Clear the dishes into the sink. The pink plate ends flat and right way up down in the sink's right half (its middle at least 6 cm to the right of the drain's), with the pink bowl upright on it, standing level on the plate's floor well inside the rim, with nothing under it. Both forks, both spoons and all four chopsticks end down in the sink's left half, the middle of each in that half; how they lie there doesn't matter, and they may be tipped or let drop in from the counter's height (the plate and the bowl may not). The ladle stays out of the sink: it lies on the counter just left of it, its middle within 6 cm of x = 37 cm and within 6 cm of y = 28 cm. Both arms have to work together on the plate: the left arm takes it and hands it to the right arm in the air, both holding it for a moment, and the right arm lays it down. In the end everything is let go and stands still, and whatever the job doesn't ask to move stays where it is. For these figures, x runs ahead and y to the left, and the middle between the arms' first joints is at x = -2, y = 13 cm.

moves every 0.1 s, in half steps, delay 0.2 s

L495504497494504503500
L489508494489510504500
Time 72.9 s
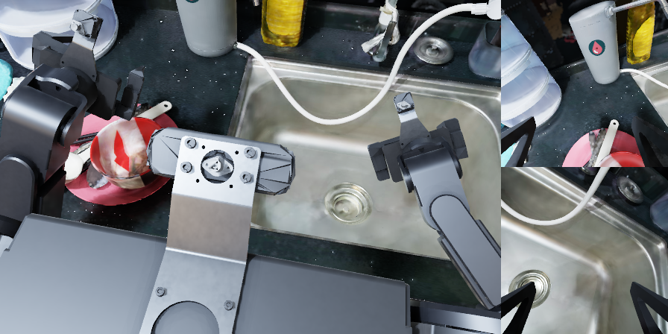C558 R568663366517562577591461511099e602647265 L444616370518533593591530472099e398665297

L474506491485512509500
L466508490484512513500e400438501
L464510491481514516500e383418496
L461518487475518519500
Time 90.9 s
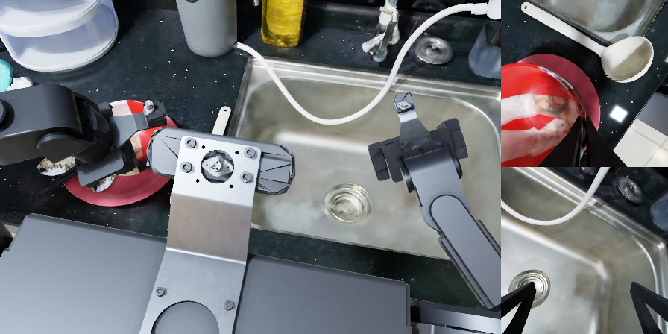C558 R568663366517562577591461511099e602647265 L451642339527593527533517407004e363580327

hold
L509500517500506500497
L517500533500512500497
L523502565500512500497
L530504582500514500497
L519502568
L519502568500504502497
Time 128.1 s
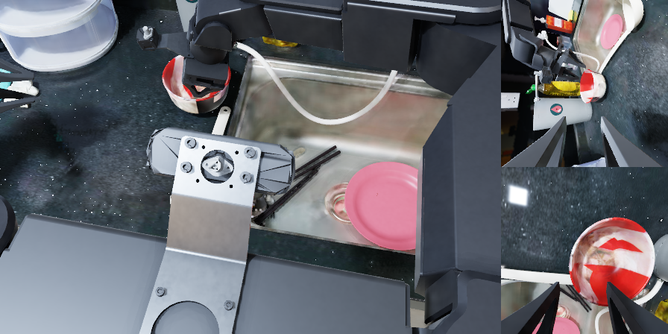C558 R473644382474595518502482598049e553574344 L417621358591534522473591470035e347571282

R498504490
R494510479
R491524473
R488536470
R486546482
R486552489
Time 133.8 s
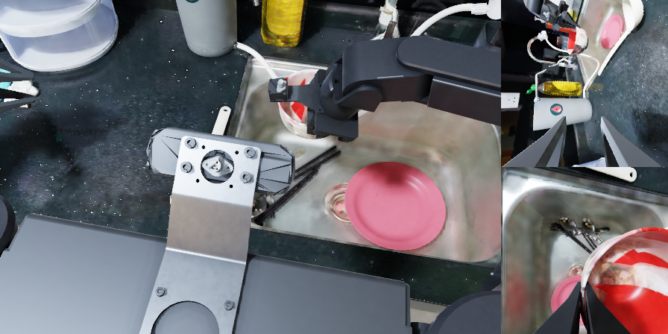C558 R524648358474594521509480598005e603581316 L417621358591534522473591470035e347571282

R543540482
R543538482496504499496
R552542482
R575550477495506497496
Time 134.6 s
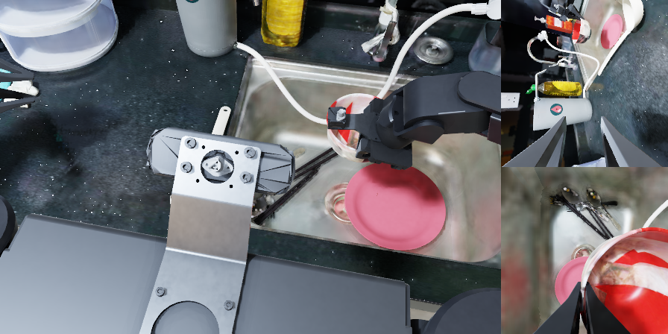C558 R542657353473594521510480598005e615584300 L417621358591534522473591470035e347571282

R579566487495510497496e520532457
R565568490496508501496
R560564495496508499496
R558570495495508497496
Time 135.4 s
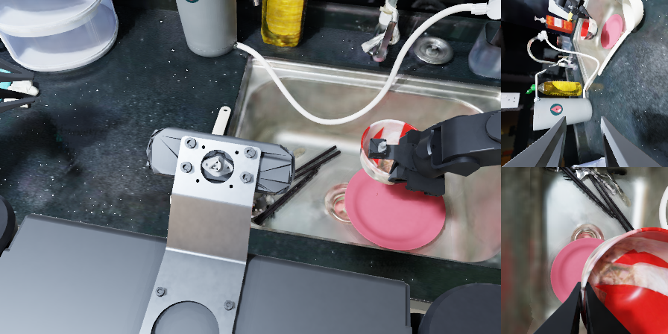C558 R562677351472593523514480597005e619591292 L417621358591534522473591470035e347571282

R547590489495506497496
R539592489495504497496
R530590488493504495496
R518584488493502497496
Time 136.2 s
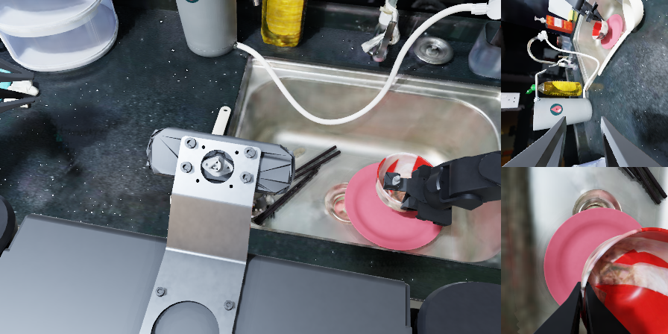C558 R573699349474594522519483597005e617601293 L417621358591534522473591470035e347571282

R499544494
R500540492
R502534489
R500534490
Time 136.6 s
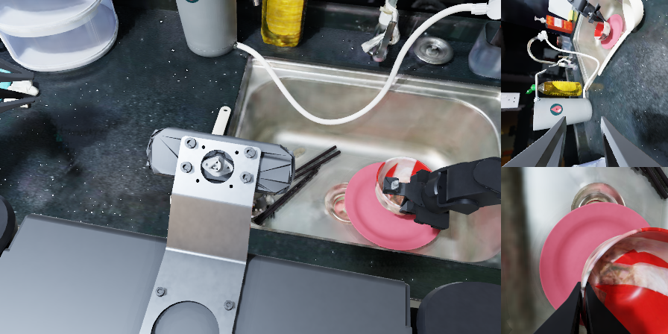C558 R574704350474594523519482596005e616604294 L417621358591534522473591470035e347571282

R498536490
R496540489
R496538489
R498532488495500497532
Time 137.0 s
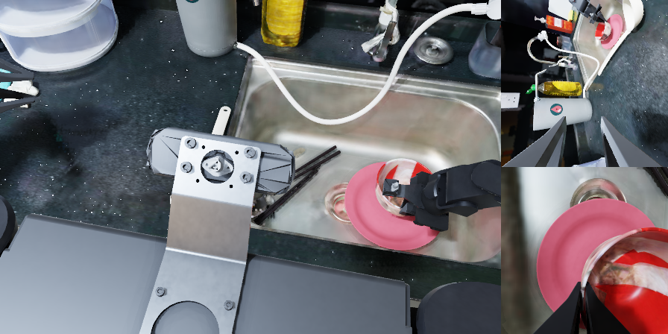C558 R574706350474594523519482596005e615605295 L417621358591534522473591470035e347571282

R498526488495500497532
R497524486496500499524
R497524486496498499506
R497524486
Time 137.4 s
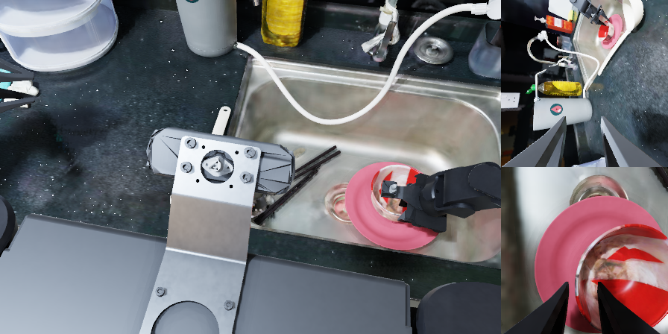C558 R574707351475594523520482596034e615606295 L417621358591534522473591470035e347571282

R497524486
R498518488
R499510494
R502504498
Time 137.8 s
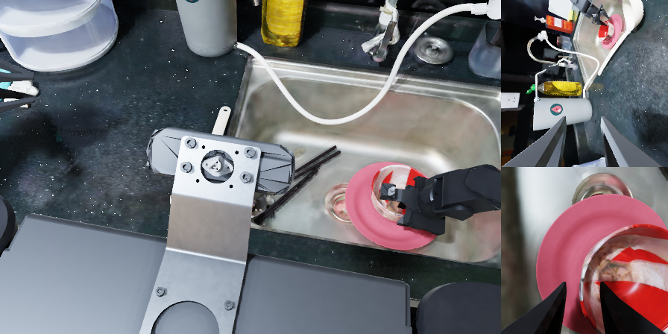C558 R574709349474594521519483597035e614607295 L417621358591534522473591470035e347571282

hold
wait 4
R504486497
R507470495
R513442493
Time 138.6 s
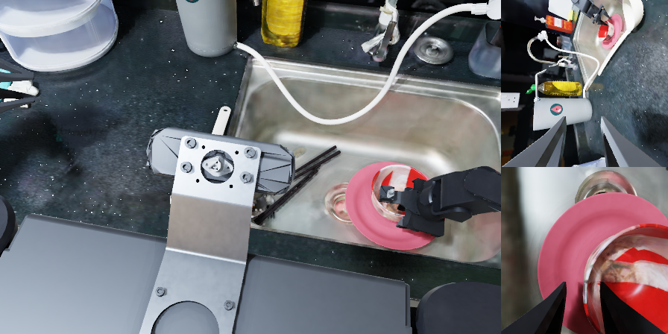C558 R574710349475595521519484597035e615606295 L417621358591534522473591470035e347571282

R516416497
R520392508506502501508
R511382514507502503508
R503374516507500505512
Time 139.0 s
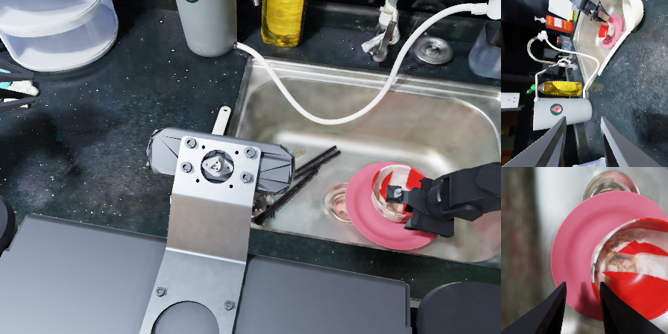C558 R577700345477596518518486597038e617601291 L417621358591534522473591470035e347571282

R505372517507500503508
R507374517507502503511
R505380517509500502507
R506400511506500501508
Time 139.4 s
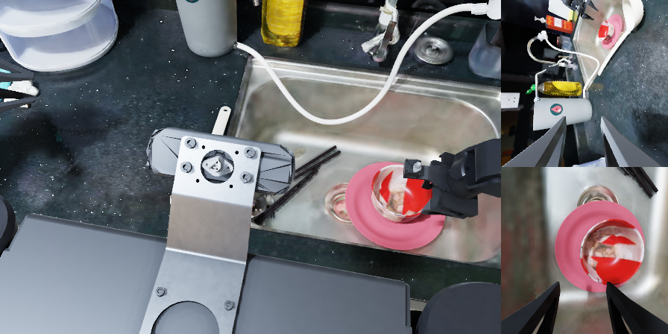C558 R578680347476595518519486597051e621591285 L417621358591534522473591470035e347571282

R504416509506500501505
R502446508507500503500e508490476
R499468504505500503500e504498481
R500484498
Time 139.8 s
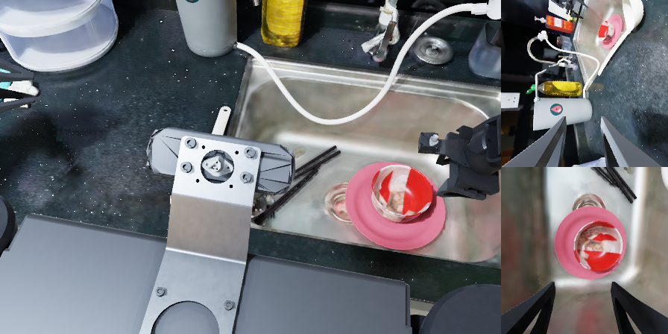C558 R579666349476595520518484597059e622585282 L417621358591534522473591470035e347571282

R500496490
R501494494
R501494494
R501496494
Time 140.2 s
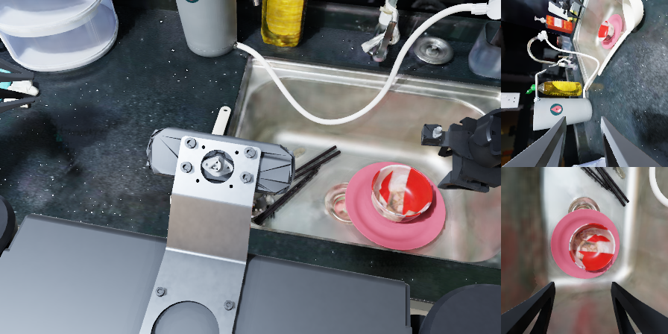C558 R579665350476595521518483597059e623585281 L417621358591534522473591470035e347571282

R499496496
R498496498
hold
hold
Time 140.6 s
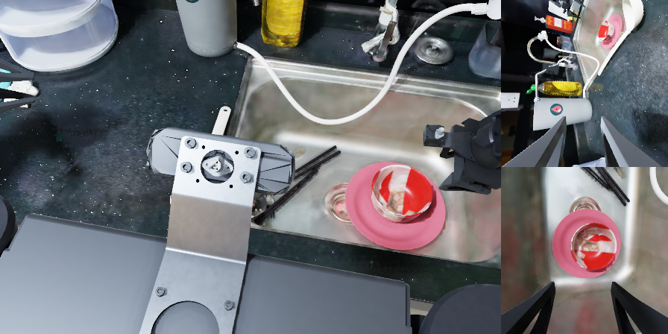C558 R579664349475595521518484597059e623585280 L417621358591534522473591470035e347571282

hold
hold
hold
hold
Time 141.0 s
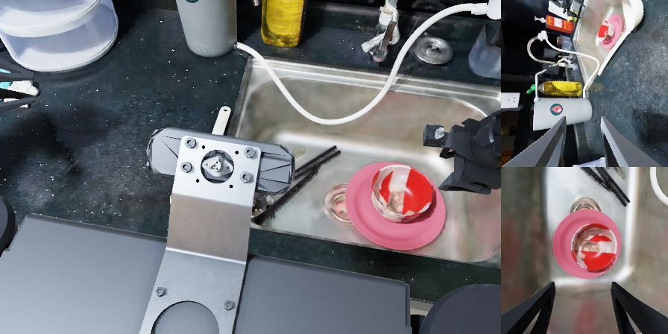C558 R579664349475595521518484597059e623585280 L417621358591534522473591470035e347571282

hold
hold
hold
hold
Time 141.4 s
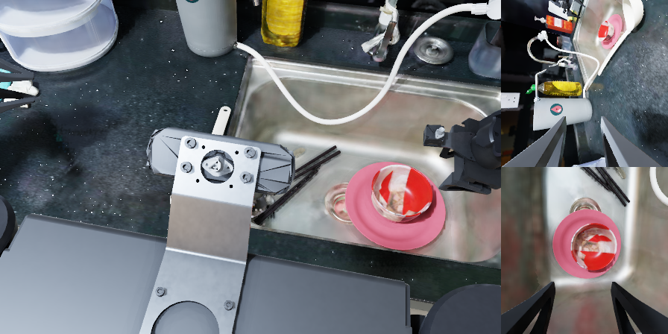C558 R579664349475595521518484597059e623585280 L417621358591534522473591470035e347571282

hold
hold
hold
hold
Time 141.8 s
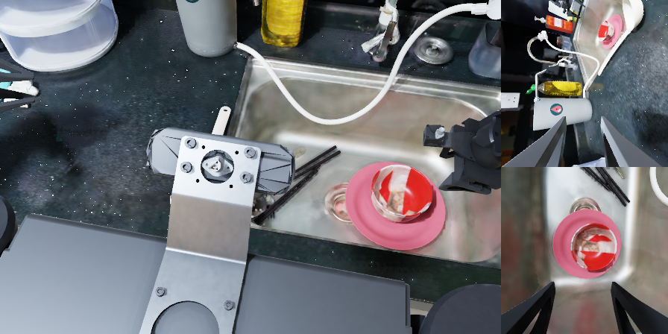C558 R579664349475595521518484597059e623585280 L417621358591534522473591470035e347571282

done
